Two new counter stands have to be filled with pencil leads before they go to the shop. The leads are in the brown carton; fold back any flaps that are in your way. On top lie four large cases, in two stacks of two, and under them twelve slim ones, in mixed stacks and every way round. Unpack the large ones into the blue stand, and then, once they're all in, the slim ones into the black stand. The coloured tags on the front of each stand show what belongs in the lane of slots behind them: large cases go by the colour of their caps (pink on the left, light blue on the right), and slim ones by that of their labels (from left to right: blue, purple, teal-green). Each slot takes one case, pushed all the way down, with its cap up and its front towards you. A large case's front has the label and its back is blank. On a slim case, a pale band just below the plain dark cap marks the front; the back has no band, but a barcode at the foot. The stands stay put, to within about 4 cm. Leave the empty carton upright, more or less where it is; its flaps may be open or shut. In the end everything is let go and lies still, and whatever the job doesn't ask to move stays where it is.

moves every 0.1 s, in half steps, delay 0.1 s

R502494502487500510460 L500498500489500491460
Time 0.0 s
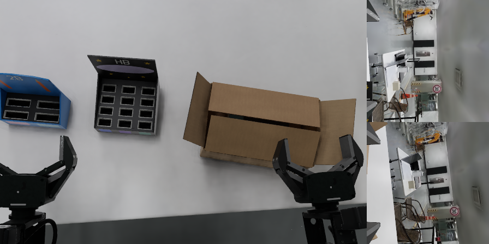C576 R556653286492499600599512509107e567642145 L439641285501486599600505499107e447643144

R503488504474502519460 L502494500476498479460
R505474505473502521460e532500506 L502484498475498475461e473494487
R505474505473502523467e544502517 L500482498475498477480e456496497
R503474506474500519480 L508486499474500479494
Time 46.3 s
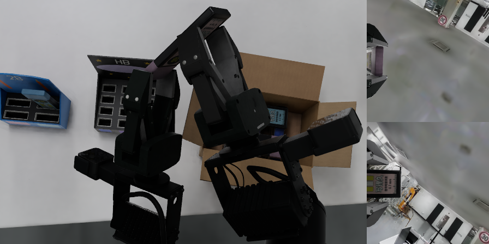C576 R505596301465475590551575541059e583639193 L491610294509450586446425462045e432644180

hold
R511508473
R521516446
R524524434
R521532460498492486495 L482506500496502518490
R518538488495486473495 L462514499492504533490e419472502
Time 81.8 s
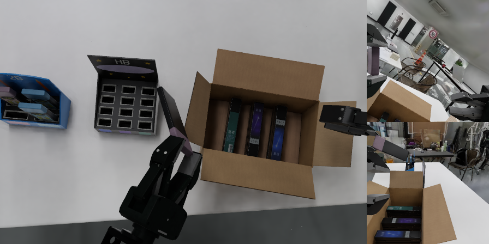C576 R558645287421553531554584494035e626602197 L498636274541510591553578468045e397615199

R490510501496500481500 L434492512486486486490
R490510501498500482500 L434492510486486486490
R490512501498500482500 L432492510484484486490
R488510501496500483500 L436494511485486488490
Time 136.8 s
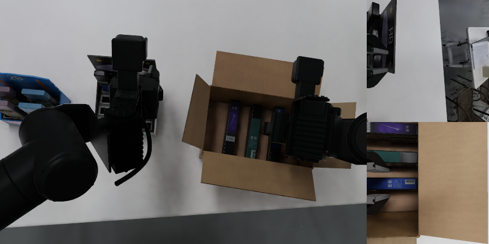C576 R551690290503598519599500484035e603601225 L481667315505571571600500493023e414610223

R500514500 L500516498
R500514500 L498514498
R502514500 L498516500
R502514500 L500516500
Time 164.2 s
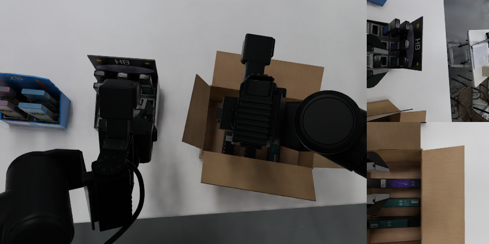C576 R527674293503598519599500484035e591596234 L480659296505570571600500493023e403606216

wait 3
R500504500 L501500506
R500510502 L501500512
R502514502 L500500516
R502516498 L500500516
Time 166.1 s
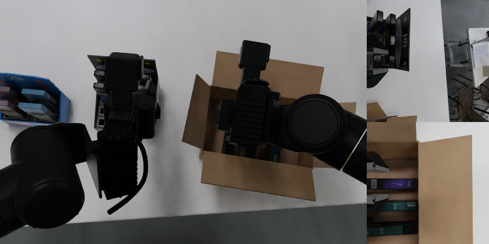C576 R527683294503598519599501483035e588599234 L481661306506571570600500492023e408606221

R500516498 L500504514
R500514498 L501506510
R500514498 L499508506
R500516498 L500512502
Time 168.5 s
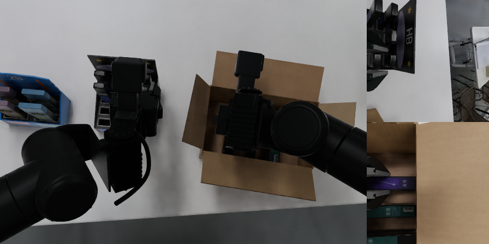C576 R527693295503598519599500484022e585602234 L481671309506571570600500492030e410608221

hold
R500472498 L499470490
R500442498 L498440480
R493406507 L503416476
R493388509 L503412474500498496500
R493396511 L504434484501496492512
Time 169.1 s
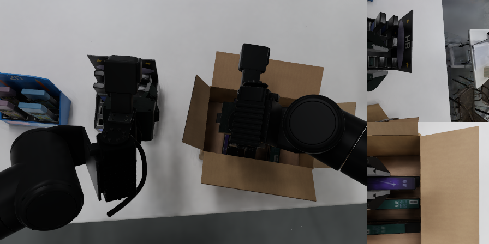C576 R528679293504599517599499484022e589598234 L480658303505572569600500494030e406605220

R495410511 L505454495503494490512
R495418507 L503468492501492488508
R495446507 L505482495501496492500
R489448511505502507490 L502488500500492486500
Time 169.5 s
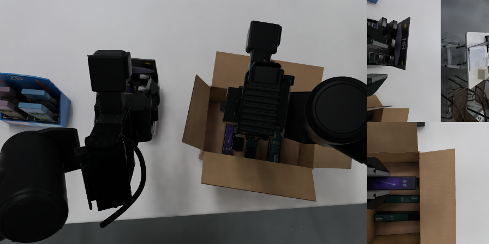C576 R527665294503598518599500483022e593592235 L480651302507570571600493498041e404604218

R487436510505506509490 L503486504501484476500
R481442524510514519490 L505486507501482472500
R474466529513520526490 L507488505499484472500
R475482527513522528490 L505486505499482472500
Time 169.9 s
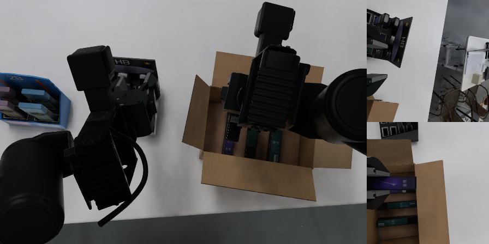C576 R524656298494597523596512474022e595591234 L481648304511568572596475509041e403607216

R471484525511522529490 L505486507501482472500
R475484525511522527490 L507488505501482472500
R475484525511522527490 L510488503499482472500
R473484525511522529490 L510486503499482472500
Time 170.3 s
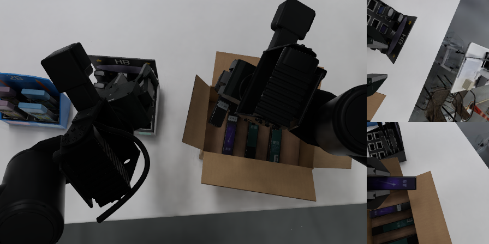C576 R519654303479592532586533461022e598595231 L481645306513566574587457523041e404611214

R473484527511522527490 L509486505501482472500
R473486525511522527490 L509486505502484470500
R471484525513522530490 L509486505500484470500
R471484523511522529490 L507486505499482472500
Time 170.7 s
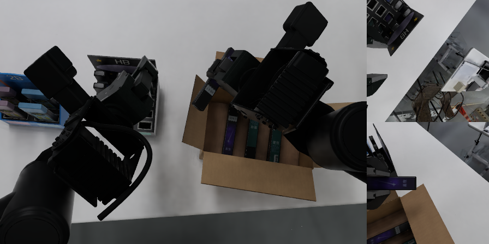C576 R515651309467584544569553451022e598601229 L482643307516562577573440533041e406615211

R471484523511522527490 L509486505501482472500
R471482525511522527490 L507486505501482472500
R469482524511522529490 L507486505501482472500
R471482525513522530490 L507484507502482470500
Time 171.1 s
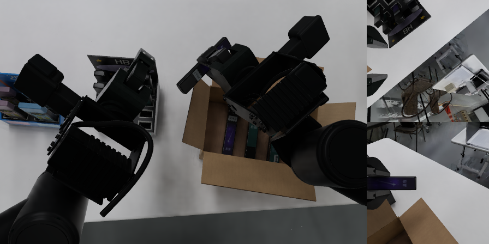C576 R510649315460572556548569445022e596607226 L482640309517558580554427541041e410620210

R471484523511522529490 L507484507502482470500
R471484523511522529490 L505486505499482472500
R471482525511522527490 L507486505499482472500
R484490514506512515490 L506490503500490482500
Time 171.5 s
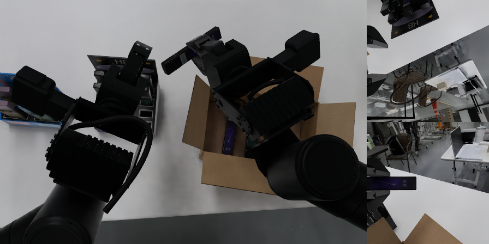C576 R504646320457559568523580445022e591613224 L483637311518554582532418547041e414625208

R486490514506512515490 L506492503500492486500
R487484521508516519490 L503490504500488482500
R482488516506514519490 L505490505502488482500
R491492511503508510490 L502496502501494490500
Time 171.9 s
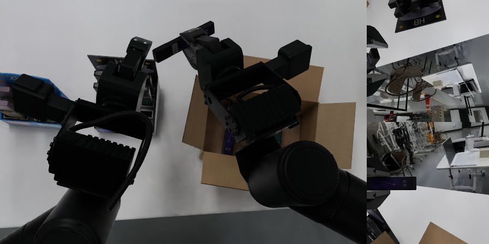C576 R502645322457551574509584447022e586618223 L484635311517552584520415548041e418627208

R493492509503506508490 L502498502499496492500
R492488513505508511490e479518491 L500494504499492488500
R488490513505510513490e475520491 L502494504502492486500
R489490511505510513490 L502496502501492488500
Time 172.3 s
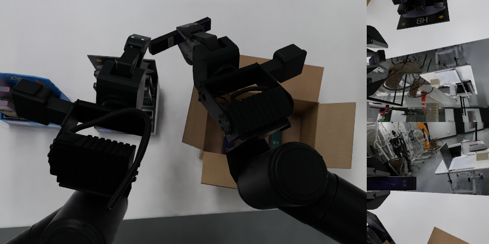C576 R500644324458547578501586449022e583621222 L484634312517550585512413548041e421629207

R491490511505510511490 L502496502499492488500
R495492509503506506490 L502496502499496494500
R498494504
R502492504
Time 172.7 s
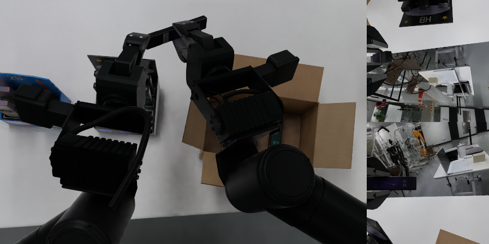C576 R499644325459544580495586450022e580622221 L484634312517549585506413549041e423630207

R500490504
R500490504
R500490504
R500492502
R500494502
R500496500
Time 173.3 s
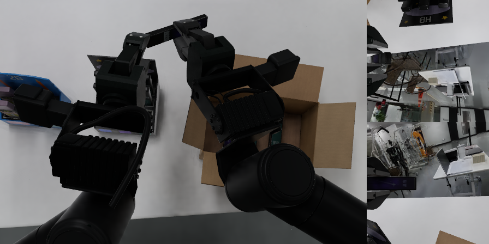C576 R499643326459543580495587450022e580622221 L484634312517550585506413549041e423630207

hold
hold
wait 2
L503510512500498498500
L505520527
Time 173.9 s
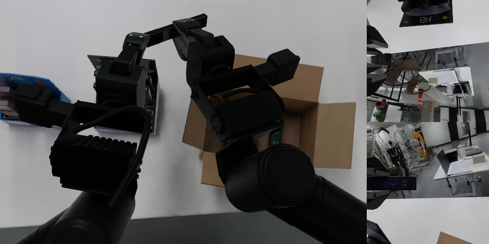C576 R499643326459543580495587451022e580622221 L484634313517549585505413549041e424630208

L506524533
L504522535500498498500
L502512520500498498468
L499504506500498500468
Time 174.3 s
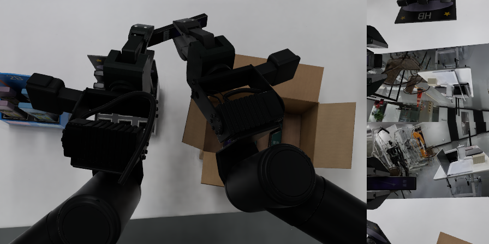C576 R499643326459543580495587451022e580622221 L485639319516550585503413550032e427631209

L502498502500500500478
L500500500500500500488
L500500500500500500488
L500500500500500500488
R498500500500500500518
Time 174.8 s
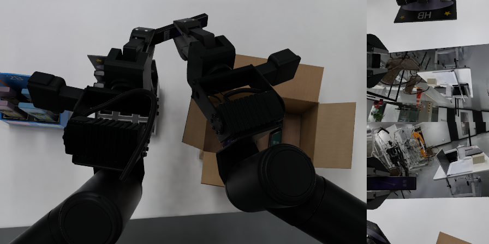C576 R499643326459543580495587451022e580622221 L485639319516550585503413550023e427631209

R498500500500500500518
R498500500500500500514
hold
hold
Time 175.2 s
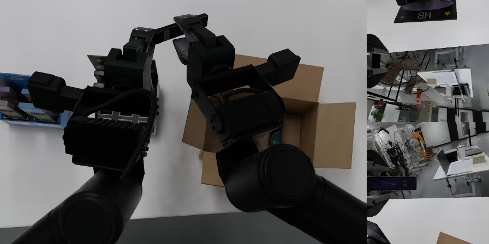C576 R499643326459543580495587451039e581622221 L485639319516550585503413550023e427631209

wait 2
R513488477
R526476453
R529472439
R532494453495490489495 L493496491500510514490
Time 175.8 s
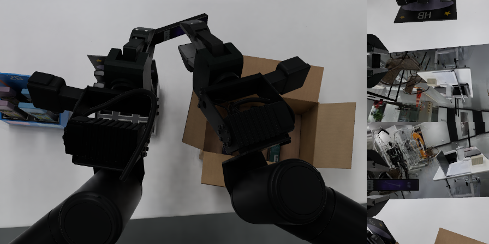C576 R503638318459543581494587451039e586622219 L485639319516550585503413550023e425630209

R534514468492480479495 L488492480501518528490
R543518479491478473500 L484488478502522532490
R541516479491478473500 L491488477500524532490
R539516480491478473500 L487488476498522532490
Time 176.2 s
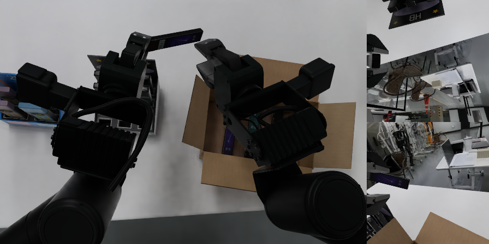C576 R510642312456556571517582446035e597617218 L482638315517554582529417548023e417626209

R539518478491478473500 L489486476500522532490
R541516479491478473500 L486488478502522532490
R541516479491478473500 L486490478500522532490
R543516481491480473500 L487490476500522532490
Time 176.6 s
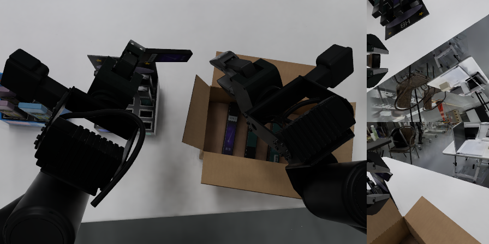C576 R518646307458569559542573445035e605610218 L479636310517558579555427542023e408618210

R545518481491480473500e525476497 L487488476500524532490
R543518481491478473500e521478496 L487492476498524532490
R544518483491480475500 L484492478500522532490
R544516483491480473500 L487498476500522532490
